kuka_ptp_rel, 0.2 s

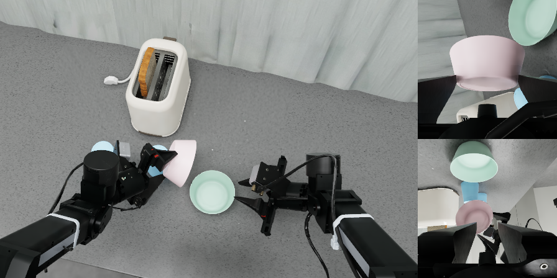R joints 7 95 47 -12 -57 -53, 313 -71 185, 16 86 -48, -97 22 8, 33. L joints -10 91 32 26 31 -72, 359 99 171, 60 -63 -49, -37 33 -87, 82. Camera 64 -4 991, 41 2 -91, 9 -100 2

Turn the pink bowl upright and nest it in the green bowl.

R: PTP_REL {A1 -1.03, A2 -0.69, A3 -2.83, A4 7.02, A5 -3.02, A6 8.69}
R: GRIP(33.8)
L: PTP_REL {A1 -4.51, A2 3.50, A3 -0.54, A4 8.86, A5 -1.66, A6 -8.41}
L: GRIP(71.1)
